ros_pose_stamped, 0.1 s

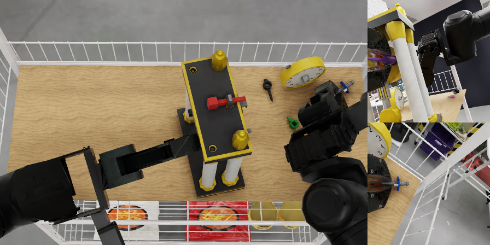R 673 -249 30, 66 -34 -68, -72 -56 -42, 7. L 534 -6 164, 31 -95 4, 29 5 -96, 13. Camera 238 30 1025, 35 0 -94, 1 -100 0
right_pose: {position: {x: 0.6726, y: -0.2490, z: 0.0296}, orientation: {x: -0.786, y: 0.469, z: -0.402, w: 0.026}}
right_gripper: {position: 0.0066}
left_pose: {position: {x: 0.5344, y: -0.0060, z: 0.1642}, orientation: {x: -0.008, y: 0.692, z: -0.688, w: 0.216}}
left_gripper: {position: 0.0128}

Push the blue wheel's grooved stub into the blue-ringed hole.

right_pose: {position: {x: 0.6714, y: -0.2473, z: 0.0338}, orientation: {x: -0.786, y: 0.469, z: -0.402, w: 0.026}}
right_gripper: {position: 0.0008}
left_pose: {position: {x: 0.5344, y: -0.0059, z: 0.1642}, orientation: {x: -0.008, y: 0.692, z: -0.688, w: 0.216}}
left_gripper: {position: 0.0000}
